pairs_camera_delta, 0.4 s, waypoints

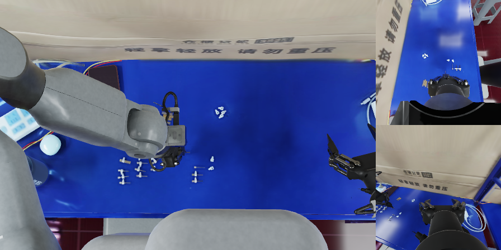R 339 13 1119, -19 -68 71, 97 -25 3, 89. L -10 66 1284, 30 17 94, 2 98 -18, 0. Camera 1301, 0 -18 -98

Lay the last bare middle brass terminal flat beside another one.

L: position x=+10 y=+3 z=-9 rotation rx=+0.0 ry=+0.2 rz=+0.1 grip=-1
